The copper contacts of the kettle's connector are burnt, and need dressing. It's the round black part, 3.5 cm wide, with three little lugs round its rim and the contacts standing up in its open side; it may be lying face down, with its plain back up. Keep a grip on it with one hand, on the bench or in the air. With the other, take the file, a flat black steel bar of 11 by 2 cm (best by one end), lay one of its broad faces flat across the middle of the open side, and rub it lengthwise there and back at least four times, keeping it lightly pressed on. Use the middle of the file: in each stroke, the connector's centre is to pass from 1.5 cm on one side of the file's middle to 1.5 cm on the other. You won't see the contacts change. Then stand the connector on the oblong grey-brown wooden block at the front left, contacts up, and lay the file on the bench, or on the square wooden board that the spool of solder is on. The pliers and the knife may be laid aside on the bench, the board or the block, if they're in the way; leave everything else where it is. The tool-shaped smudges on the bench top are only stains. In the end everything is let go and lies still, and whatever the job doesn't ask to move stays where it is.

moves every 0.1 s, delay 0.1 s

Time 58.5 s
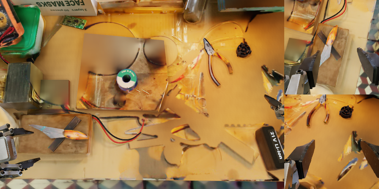C574 R571679295467572561589502546068e617628163 L435666264538590521527512404052e359561178

R498507526499497498500 L504510511497511506500
R497506527499497499495 L503511510496510506500
R492510531498496500495 L505513512496512507500
R494506527e495495533 L505510512497510506500
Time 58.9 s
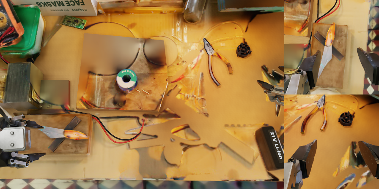C574 R568683307464574556586502551061e617626178 L438671268532594509508507401052e367551198

R496506526498498499494e496492532 L504511510497510506500
R497509526498497498495 L504512510497511506500
R495506527498497499500 L505510511497510505500
R498504515 L501506507498505503500
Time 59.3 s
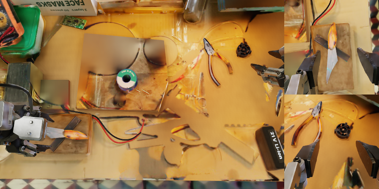C574 R566686318463576553584503555055e614624190 L440675272525597501492503400052e376548212

R499502514500499500495 L501505507499504503500
R498504513500499500495e497492516 L502506505499505503500
R496504513499499500500e497491517 L503505506499506503500
R499503511 L502505504499504502500
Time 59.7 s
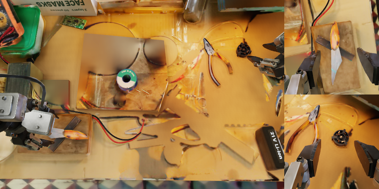C574 R564688323461577551582503557050e611623197 L441677274520598497485501401052e381547219

R500502509499499500500 L502504504499503502500
R498502507 L501503503499503502500
R499501507 L501502504499503501500
R498501507500499499500 L501503503499503501500
